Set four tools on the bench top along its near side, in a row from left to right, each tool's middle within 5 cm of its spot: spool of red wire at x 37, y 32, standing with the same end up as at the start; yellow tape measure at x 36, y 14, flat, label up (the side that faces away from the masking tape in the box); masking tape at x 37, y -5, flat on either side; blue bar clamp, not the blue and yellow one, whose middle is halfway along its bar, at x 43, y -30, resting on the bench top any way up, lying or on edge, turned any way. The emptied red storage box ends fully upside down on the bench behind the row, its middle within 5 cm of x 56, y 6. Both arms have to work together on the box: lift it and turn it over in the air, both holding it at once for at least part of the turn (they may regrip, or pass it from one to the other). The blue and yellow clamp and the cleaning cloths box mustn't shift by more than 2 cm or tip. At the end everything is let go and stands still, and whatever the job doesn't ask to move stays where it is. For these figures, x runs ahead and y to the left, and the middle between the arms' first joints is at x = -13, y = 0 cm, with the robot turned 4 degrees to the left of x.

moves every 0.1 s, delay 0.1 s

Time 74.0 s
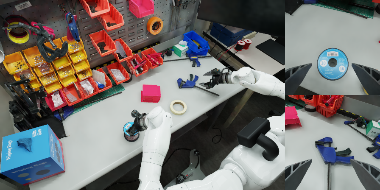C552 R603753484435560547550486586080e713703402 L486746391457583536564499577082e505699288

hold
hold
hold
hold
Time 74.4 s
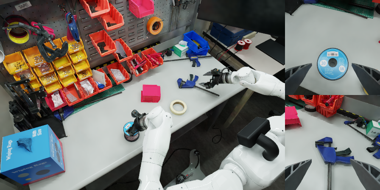C552 R603753484435560547550486586080e713703402 L486746391457583536564499577082e505699288

done
